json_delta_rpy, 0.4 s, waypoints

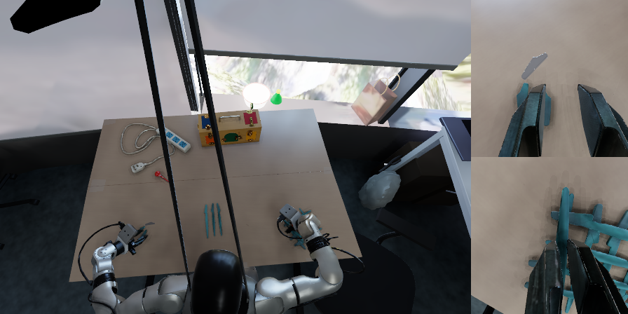R 258 -255 47, 13 17 -98, 74 -67 -2, 8. L 173 350 46, 59 -43 -68, -58 -82 2, 27. Camera 42 -28 1021, 47 3 -88, 9 -100 1

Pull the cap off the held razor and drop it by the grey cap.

{"right": {"position": {"x": -10.1, "y": 100.0, "z": 55.1}, "rotation": {"roll": 21.2, "pitch": -17.9, "yaw": 11.8}, "grip": 0.00}, "left": {"position": {"x": 21.6, "y": -105.5, "z": 22.5}, "rotation": {"roll": -6.5, "pitch": -13.0, "yaw": -18.7}, "grip": 0.34}}
